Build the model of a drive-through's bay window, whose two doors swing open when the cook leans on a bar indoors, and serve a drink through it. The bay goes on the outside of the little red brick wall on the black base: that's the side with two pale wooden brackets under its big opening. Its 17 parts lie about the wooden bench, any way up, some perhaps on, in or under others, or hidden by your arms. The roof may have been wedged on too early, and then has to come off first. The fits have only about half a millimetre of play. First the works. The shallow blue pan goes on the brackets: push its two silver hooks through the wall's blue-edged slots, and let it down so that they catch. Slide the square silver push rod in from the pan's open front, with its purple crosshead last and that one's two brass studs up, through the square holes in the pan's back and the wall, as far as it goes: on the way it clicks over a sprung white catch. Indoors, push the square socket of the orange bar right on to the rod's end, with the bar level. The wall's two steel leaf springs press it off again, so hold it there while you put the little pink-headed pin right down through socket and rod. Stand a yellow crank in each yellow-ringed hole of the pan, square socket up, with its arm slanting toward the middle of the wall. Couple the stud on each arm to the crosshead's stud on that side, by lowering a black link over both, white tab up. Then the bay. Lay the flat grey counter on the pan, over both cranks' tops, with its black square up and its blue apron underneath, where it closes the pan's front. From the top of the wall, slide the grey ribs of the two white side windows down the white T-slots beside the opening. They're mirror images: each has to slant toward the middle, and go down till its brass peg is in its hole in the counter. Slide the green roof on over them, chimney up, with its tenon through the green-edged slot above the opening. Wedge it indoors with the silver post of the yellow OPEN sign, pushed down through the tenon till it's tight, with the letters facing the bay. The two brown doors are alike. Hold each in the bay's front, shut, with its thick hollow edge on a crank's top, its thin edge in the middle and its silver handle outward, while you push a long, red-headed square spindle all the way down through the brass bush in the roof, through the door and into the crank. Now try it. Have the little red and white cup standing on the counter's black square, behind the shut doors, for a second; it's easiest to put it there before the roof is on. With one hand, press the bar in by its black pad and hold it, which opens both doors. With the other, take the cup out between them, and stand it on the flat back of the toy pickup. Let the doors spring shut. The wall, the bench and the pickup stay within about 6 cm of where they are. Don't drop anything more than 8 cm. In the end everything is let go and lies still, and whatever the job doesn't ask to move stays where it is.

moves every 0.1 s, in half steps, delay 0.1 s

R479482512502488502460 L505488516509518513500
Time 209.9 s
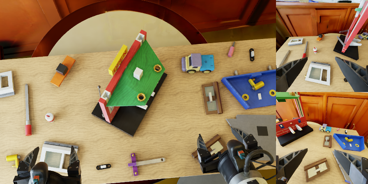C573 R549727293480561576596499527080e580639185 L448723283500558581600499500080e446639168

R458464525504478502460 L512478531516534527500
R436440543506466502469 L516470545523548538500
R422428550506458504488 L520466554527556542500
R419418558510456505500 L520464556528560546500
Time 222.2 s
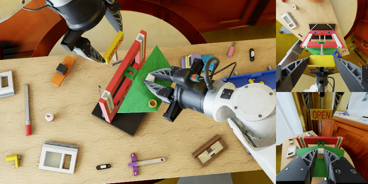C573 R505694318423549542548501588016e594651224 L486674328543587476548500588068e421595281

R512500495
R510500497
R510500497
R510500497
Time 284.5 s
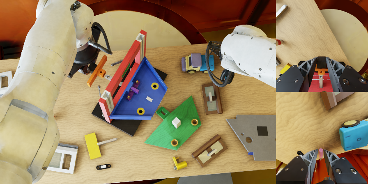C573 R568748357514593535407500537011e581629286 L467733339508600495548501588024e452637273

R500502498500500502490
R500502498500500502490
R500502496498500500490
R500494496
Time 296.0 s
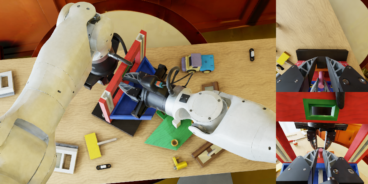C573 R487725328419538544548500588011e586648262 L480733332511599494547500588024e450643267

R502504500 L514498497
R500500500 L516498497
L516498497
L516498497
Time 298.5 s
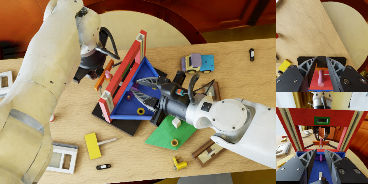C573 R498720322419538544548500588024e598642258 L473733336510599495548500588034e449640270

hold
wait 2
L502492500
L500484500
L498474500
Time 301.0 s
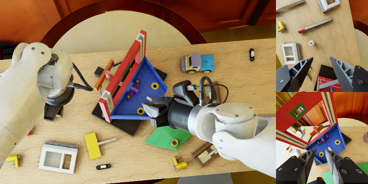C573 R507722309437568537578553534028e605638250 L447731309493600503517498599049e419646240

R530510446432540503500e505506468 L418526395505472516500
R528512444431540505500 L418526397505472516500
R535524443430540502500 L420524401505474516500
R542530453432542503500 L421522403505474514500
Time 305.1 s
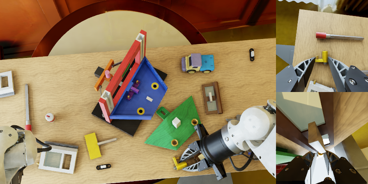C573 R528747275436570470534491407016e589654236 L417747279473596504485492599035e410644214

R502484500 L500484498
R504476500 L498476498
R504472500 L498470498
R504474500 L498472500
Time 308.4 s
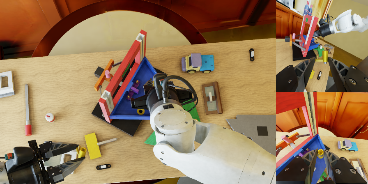C573 R511726327488570571599500517016e584654248 L465719280593521530536464414035e404639213

L502500506
Le504506494
Le506506494
hold
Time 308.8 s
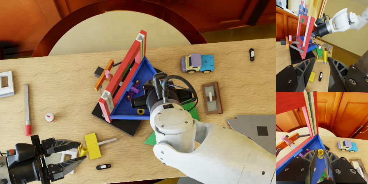C573 R510726328488570571598500517016e584654249 L466718281593521529535465413035e406640215

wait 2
R500500498
R502502498502498502490
R502506498
R506510496
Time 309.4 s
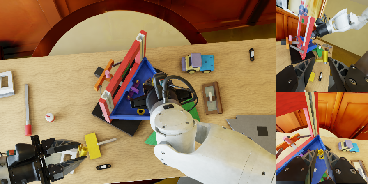C573 R510726328486569571598501518016e584654248 L466718281593521529535465413035e406640215

R504510496
R502510496
R500510496
R500510496
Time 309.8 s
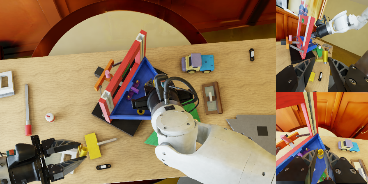C573 R511728328487569572598500518016e584654248 L466718281593521529535465413035e406640215

R500510498
R500510498
R500500500
hold
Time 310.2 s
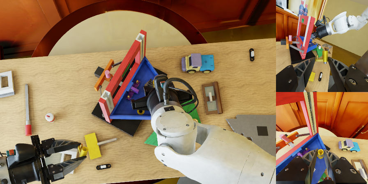C573 R511728328487568572598500518016e584655248 L466718281593521529535465413035e406640215

hold
hold
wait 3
R502500500502500500490
R502502498
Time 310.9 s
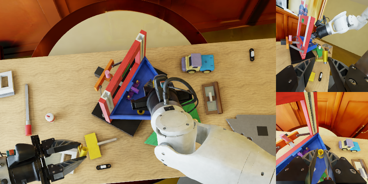C573 R510728328486568572598500518016e584654248 L466718281593521529535465413035e406640215

R502506496
R502510496
R502510496
R500510498
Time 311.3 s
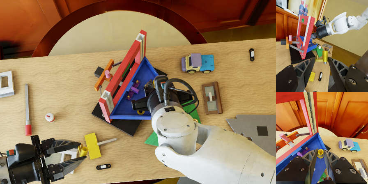C573 R511729328486568572598501518016e584655248 L466718281593521529535465413035e406640215

R500506498
R500504498
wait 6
R500502498500502500514
R500502498500502500505
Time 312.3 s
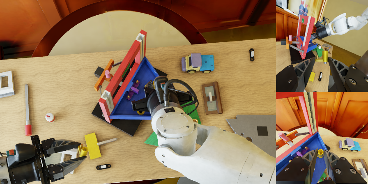C573 R511730327486568572598500518016e583655248 L466718281593521529535465413035e406640215

hold
hold
hold
hold
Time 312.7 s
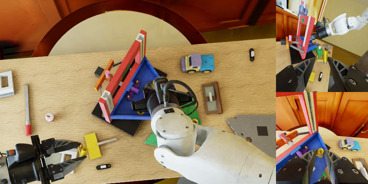C573 R511730327487568572598500518020e583655248 L466718281593521529535465413035e406640215

hold
R503492492
R503484486
R500474470496498502500
R497468458494498502500
R469462439479494506514
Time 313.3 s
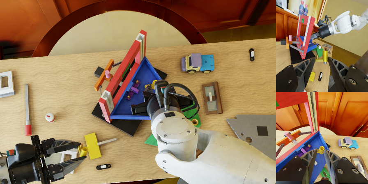C573 R510725322486569571598501518020e585654246 L466718281593521529535465413035e406640215

R442462423467492511514
R420452419461490517508
R409454411454488518500
R402450414456490521500e447526480
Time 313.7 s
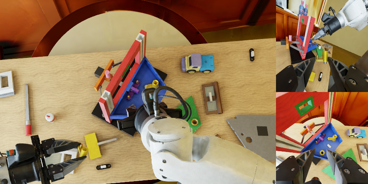C573 R497718304475586546596516522034e583656244 L466718281593521529535465413035e406640215

R401452412456490521500e436528477
R403456410454490520500
R408456420458490519500
R427462440469492516500
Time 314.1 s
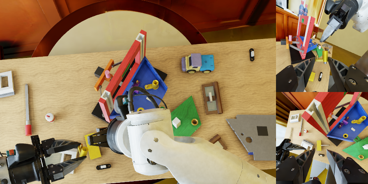C573 R479710285462591514591535520034e572660241 L466718281593521529535465413035e406640215

R441470455475494512500
R470484480488496505500
R488492499e497498512
R498498502e505498510
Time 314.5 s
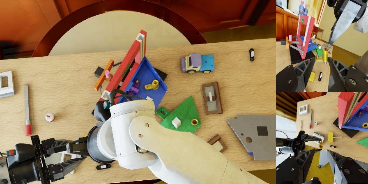C573 R471706279457590503589542519034e566661241 L466718281593521529535465413035e406640215

R502500504
hold
hold
R498508502500502504500
R496516502498504506500
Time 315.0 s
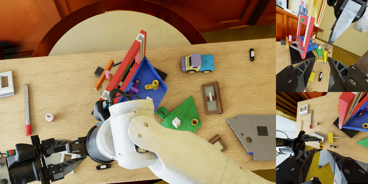C573 R470706280456590503588543519034e566661242 L466718281593521529535465413035e406640215

R498522500
R496520502
R492518501e501498512
R488516501e499498514
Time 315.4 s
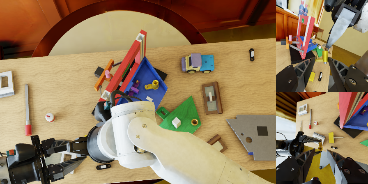C573 R469710279455589502588544517034e567661242 L466718281593521529535465413035e406640215

R496510504
R498510504
R494510502
R494510502
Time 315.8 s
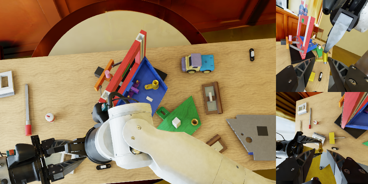C573 R469713280456590503588543517034e566661243 L466718281593521529535465413035e406640215

R494504502
R494504502
R494506502
R494508502
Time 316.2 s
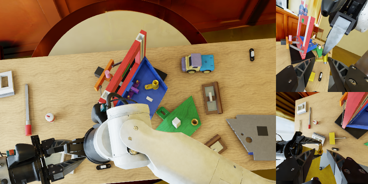C573 R468715280455590503588543517034e566661244 L466718281593521529535465413035e406640215

R496504502
hold
hold
R498498500500500500467
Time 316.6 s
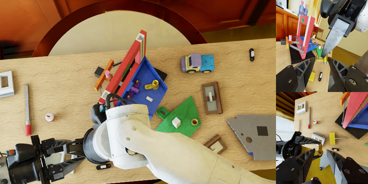C573 R468715280456590503588543517034e565661244 L466718281593521529535465413035e406640215

R498500500500500500467
R498500500500500500481
R500500500500500500486
R500500500500500500486
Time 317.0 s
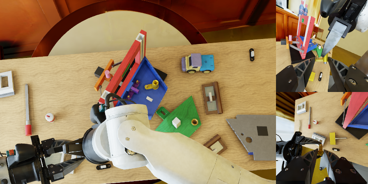C573 R467715280455589503588544517016e565661244 L466719280593521529535465413035e406640215

R500500500500500500486
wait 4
L500500500500500500514
L500500500500500500509
L500500500500500500506
hold
hold
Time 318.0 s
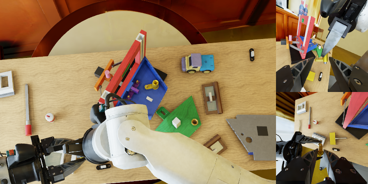C573 R467715280455589503588544517016e565661244 L466719280593521529535465413044e406640214

hold
L492498497
L482496495
L466494493
L459492491
L465490513
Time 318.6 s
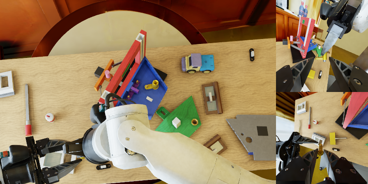C573 R467715280455589503588544517016e565661244 L461717279594521529534465413044e405639215

L475490534500496502500
R527496514510498495490 L496486572
R556492528521496490490 L513486591500496502500
R583498547529494482490 L519484586502496502500
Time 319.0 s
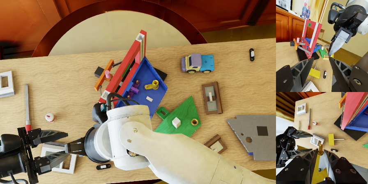C573 R470714282457590507589541520016e567660244 L459715288593522530536464414044e405640218

R596504556534494477490 L515488567
R597512568536494475490 L507496535
R594516574538494475490 L501498514
R584524579536494477490
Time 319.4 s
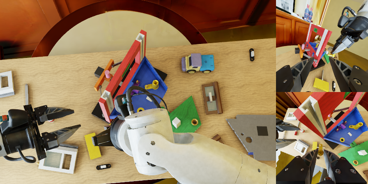C573 R490716296472591532593517533016e578657247 L461713299592522532538465414044e407642223

R574528582532494480490
R551534562521496486490
R533538539513498489490e506496502
R515534515506498494490e496502496
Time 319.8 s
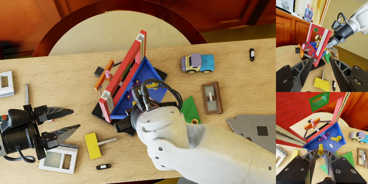C573 R501722309480586546593501538016e584654250 L461713299592523532538465414044e407642223

R504530500
R500516498
R500506498
hold
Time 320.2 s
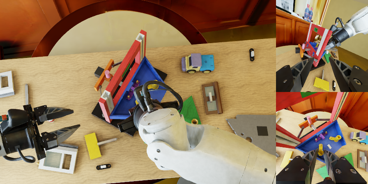C573 R501726309481586547593500538016e583654249 L461713299592523532538465414044e407642223

hold
R500502498
R498504496
R500506496
R500508496
R500510498
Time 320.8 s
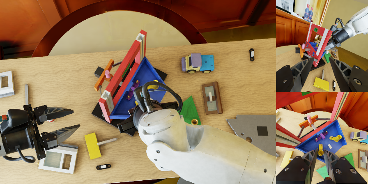C573 R501727309481586547593500538016e583655249 L461713299592523532538465414044e407642223

R500510498
R498508498
R500508500
R500510498
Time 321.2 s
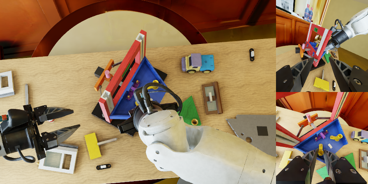C573 R501728309481586547593500538016e583655249 L461713299592523532538465414044e407642223

R500510498
R500508498
R500508498
R500500500
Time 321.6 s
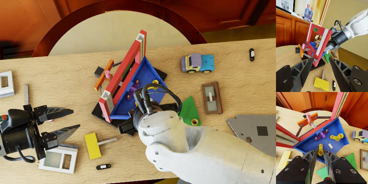C573 R501729309481586547593500538016e583655249 L461713299592523532538465414044e407642223

hold
R502500500
R502500500
R500500498
